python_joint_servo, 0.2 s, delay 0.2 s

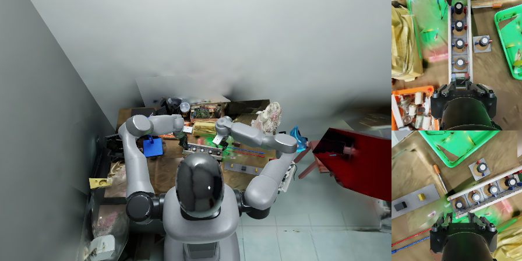R joints -1 54 -62 85 -20 1 -73, 464 -164 71, -1 1 -100, 62 79 0, 39. L joints 156 77 -67 -68 -56 13 40, 508 61 54, -5 -16 -99, -96 27 0, 25. Camera -193 9 1502, 49 -1 -87, -6 -100 -2
right.servo_j([-0.019, 0.948, -1.084, 1.481, -0.345, 0.024, -1.267])
right.gripper.move(0.039)
left.servo_j([2.715, 1.347, -1.175, -1.183, -0.975, 0.229, 0.692])
left.gripper.move(0.025)

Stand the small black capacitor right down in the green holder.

right.servo_j([0.009, 0.956, -1.122, 1.479, -0.330, 0.016, -1.254])
left.servo_j([2.740, 1.339, -1.200, -1.163, -0.948, 0.235, 0.701])
left.gripper.move(0.000)
